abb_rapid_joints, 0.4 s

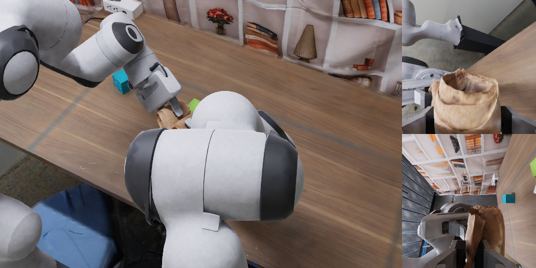R joints 52 11 -36 -150 131 93 -25, 440 33 245, 39 92 9, 3 9 -100, 8. L joints 5 12 -7 -126 -51 104 -86, 467 94 226, -31 -76 -56, 21 52 -83, 59. Camera -160 -302 1110, 54 27 -79, 46 -89 0
T_ROB_R: MoveAbsJ [52.0,11.1,-35.7,-150.4,131.1,93.2,-24.8], vmax, fine, tool0;
T_ROB_R: g_MoveTo 8.1;
T_ROB_L: MoveAbsJ [5.4,12.4,-6.8,-125.9,-51.3,103.6,-85.5], vmax, fine, tool0;
T_ROB_L: g_MoveTo 58.6;

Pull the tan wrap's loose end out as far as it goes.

T_ROB_R: MoveAbsJ [52.4,-1.8,-36.5,-152.1,123.2,102.4,-20.5], vmax, fine, tool0;
T_ROB_R: g_MoveTo 0.0;
T_ROB_L: MoveAbsJ [5.9,9.3,-4.9,-130.8,-47.5,111.2,-85.9], vmax, fine, tool0;
T_ROB_L: g_MoveTo 52.3;
